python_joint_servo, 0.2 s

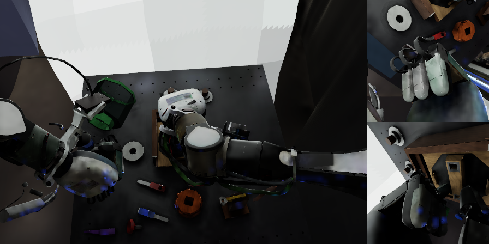R joints -14 -97 70 -68 -59 23, 483 28 58, 0 58 -82, -100 6 4, 15, tips 41 89 64, 42 47 70, 23 74 2, 36 73 -13, 47 71 -29. L joints 14 -56 78 135 -77 45, 459 183 92, 54 12 -83, -56 -69 -46, 52, tips 34 -110 79, 31 -32 82, 25 -73 17, 41 -70 5, 56 -67 -8. Camera 160 47 690, 50 -6 -86, -13 -99 0
right.servo_j([-0.237, -1.690, 1.215, -1.194, -1.022, 0.406])
right.gripper.move(0.015)
right.move_thumb(0.041, 0.089, 0.064)
right.move_index(0.042, 0.047, 0.070)
right.move_middle(0.023, 0.074, 0.002)
right.move_ring(0.036, 0.073, -0.013)
right.move_little(0.047, 0.071, -0.029)
left.servo_j([0.246, -0.974, 1.355, 2.364, -1.349, 0.794])
left.gripper.move(0.052)
left.move_thumb(0.034, -0.110, 0.079)
left.move_index(0.031, -0.032, 0.082)
left.move_middle(0.025, -0.073, 0.017)
left.move_ring(0.041, -0.070, 0.005)
left.move_little(0.056, -0.067, -0.008)

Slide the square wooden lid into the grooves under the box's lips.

right.servo_j([-0.234, -1.697, 1.245, -1.185, -1.000, 0.394])
right.gripper.move(0.000)
right.move_thumb(0.041, 0.090, 0.064)
right.move_index(0.043, 0.047, 0.071)
left.gripper.move(0.049)
left.move_thumb(0.034, -0.111, 0.079)
left.move_index(0.031, -0.031, 0.082)
